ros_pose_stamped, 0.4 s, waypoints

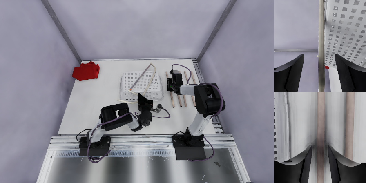R 421 -252 18, 70 2 -72, 3 -100 0, 29. L 280 2 115, 100 -4 -3, -4 -5 -100, 62. Camera -114 14 860, 51 1 -86, -1 -100 -2
right_pose: {position: {x: 0.4207, y: -0.2518, z: 0.0184}, orientation: {x: -0.927, y: -0.014, z: -0.376, w: 0.004}}
right_gripper: {position: 0.0294}
left_pose: {position: {x: 0.2800, y: 0.0017, z: 0.1147}, orientation: {x: -0.513, y: 0.503, z: -0.514, w: 0.469}}
left_gripper: {position: 0.0623}

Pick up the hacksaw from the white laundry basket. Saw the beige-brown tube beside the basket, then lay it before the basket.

right_gripper: {position: 0.0297}
left_pose: {position: {x: 0.2940, y: 0.0098, z: 0.1133}, orientation: {x: -0.498, y: 0.515, z: -0.510, w: 0.476}}
left_gripper: {position: 0.0628}
